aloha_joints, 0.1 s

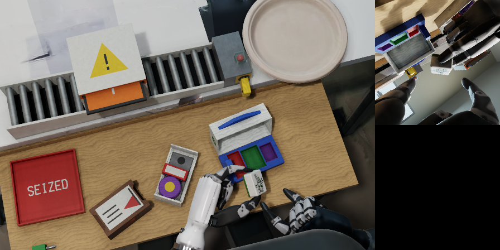R joints 3 -36 28 -5 -112 7 -58, 305 -120 52, 82 52 -25, -34 78 52, 58, tips -17 73 179, -18 147 188, -23 86 125, -40 84 125, -57 84 117. L joints -23 13 -69 15 -1 -15 45, 344 -90 42, 11 -98 14, 94 15 31, 43, tips 21 90 170, 22 155 175, 26 105 118, 46 107 114, 62 108 107. Camera 123 74 1121, 31 -5 -95, -17 -99 0
[-0.399, 0.231, -1.198, 0.269, -0.018, -0.256, 0.778, 0.46, 0.021, 0.090, 0.170, 0.022, 0.155, 0.175, 0.026, 0.105, 0.118, 0.046, 0.107, 0.114, 0.062, 0.108, 0.107, 0.047, -0.629, 0.490, -0.085, -1.959, 0.119, -1.011, 0.65, -0.017, 0.073, 0.179, -0.018, 0.147, 0.188, -0.023, 0.086, 0.125, -0.040, 0.084, 0.125, -0.057, 0.084, 0.117]

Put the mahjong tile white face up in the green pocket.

[-0.361, 0.200, -1.185, 0.270, -0.076, -0.266, 0.787, 0.00, 0.021, 0.090, 0.170, 0.022, 0.156, 0.175, 0.026, 0.105, 0.118, 0.046, 0.107, 0.114, 0.062, 0.108, 0.107, 0.047, -0.629, 0.490, -0.085, -1.959, 0.119, -1.011, 0.62, -0.017, 0.073, 0.179, -0.018, 0.148, 0.188, -0.023, 0.086, 0.125, -0.040, 0.084, 0.125, -0.057, 0.084, 0.117]
